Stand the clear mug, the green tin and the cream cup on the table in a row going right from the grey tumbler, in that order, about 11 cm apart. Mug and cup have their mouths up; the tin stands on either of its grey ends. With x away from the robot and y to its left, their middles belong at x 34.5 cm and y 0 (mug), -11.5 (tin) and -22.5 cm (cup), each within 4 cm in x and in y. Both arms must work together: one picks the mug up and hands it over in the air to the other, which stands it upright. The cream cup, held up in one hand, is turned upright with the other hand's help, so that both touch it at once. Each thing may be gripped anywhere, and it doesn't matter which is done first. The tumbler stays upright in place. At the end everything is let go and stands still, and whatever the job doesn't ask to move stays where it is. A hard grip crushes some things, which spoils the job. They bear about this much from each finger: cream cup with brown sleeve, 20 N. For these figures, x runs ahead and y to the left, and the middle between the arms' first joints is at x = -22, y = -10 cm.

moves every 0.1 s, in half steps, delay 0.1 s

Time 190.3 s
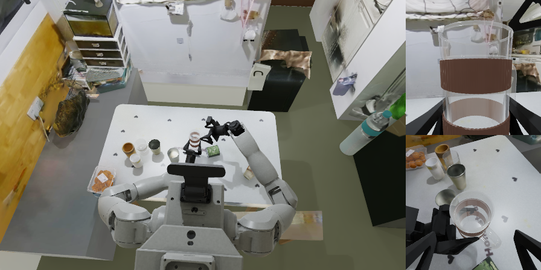C560 R500804427420556521533511594089e596805326 L488827430523471593597497476063e387809328

L499494502
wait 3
R486506502503500499500
R470514501505500498500
R455526504
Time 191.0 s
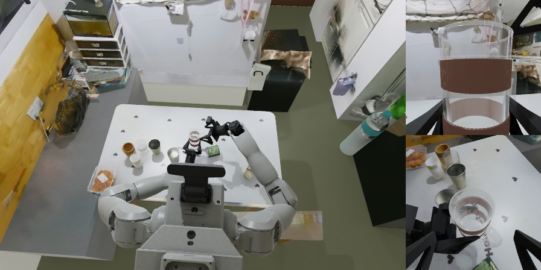C560 R499805427420556522533510594089e596805326 L488826431522470593597497476063e387809328

R441530506503498499500
R445532511e469506518
R452526512e473504518
R469512513
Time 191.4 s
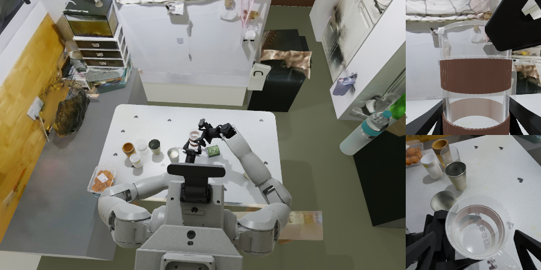C560 R489813427420557521532509594089e590808328 L488826431522470593597497476063e387809328

R481504515
R489502508503500499491
R497500505503500499491
R499498502500500500482
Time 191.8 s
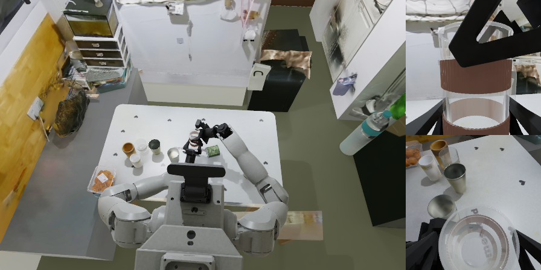C560 R486814429420556521532509594083e588808329 L488826431522470593597497476063e387809328

R501498503500500500482
R501498503500500500482
R498498499500500500482
R498498499500500500491
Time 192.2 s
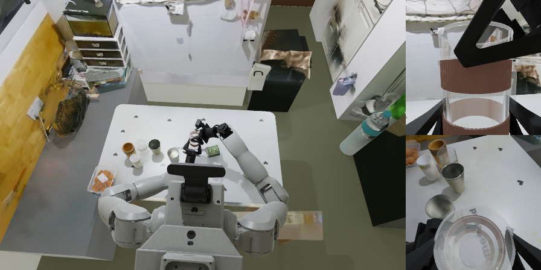C560 R486814430421556522532508594069e588808330 L488826430523470593597497475063e387809328

R498498499500500500491
R500498500500500500491
hold
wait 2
L500500500500500500528
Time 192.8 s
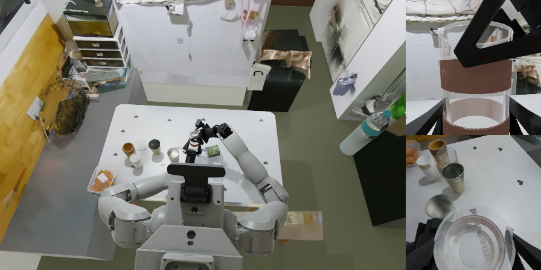C560 R486814430421556522532508594069e588808330 L488826431523470593597497475063e387809328

L500500500500500500528
L500502500499500502521
R501492503 L501508498
R501492503 L501506498
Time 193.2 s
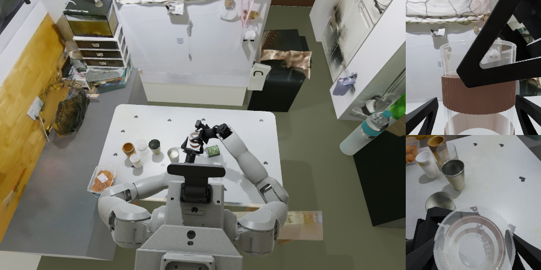C560 R486816430421558522533509594069e588808330 L488825431522469592597497476089e387809328

R500494500 L501506498
R498496499 L500504500
L495508484
L493512465
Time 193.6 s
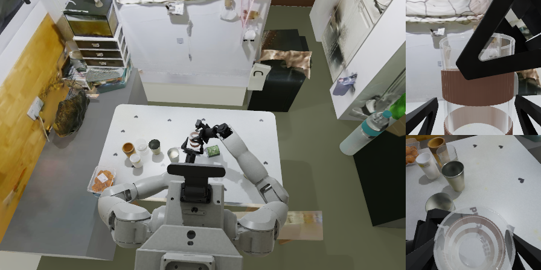C560 R486815430421557522532509594069e588808330 L488825431523469593597497475089e387809327

L487518442e491526428
L479530427e490534403
L480534436e496536406
R487516496502498501490 L479528425e488524407
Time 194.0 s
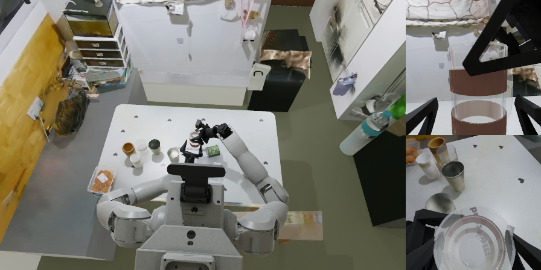C560 R486815430421557522532509594069e588808329 L486825424522468592597497476089e385812320

R476532490504496500490e497504496 L477518417
R472538488e497504496 L479508429
R468550484503494499490 L470496440e478504419
R466554487506494501490 L462480445e479502409
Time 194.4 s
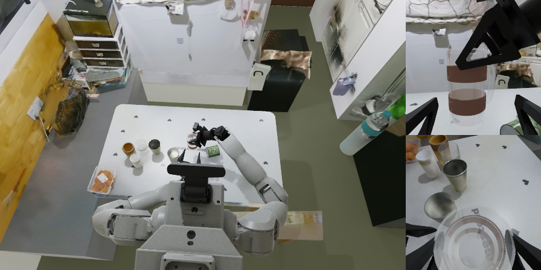C560 R482820428420556521530506595069e587809329 L483827411523470592597497475089e381814306

R462558487508494502490 L455472433e471496398
R462564483504496502490 L448488420e456482400
R467560486504496502490 L439496429e453474407
R476556490 L436494450e458472423
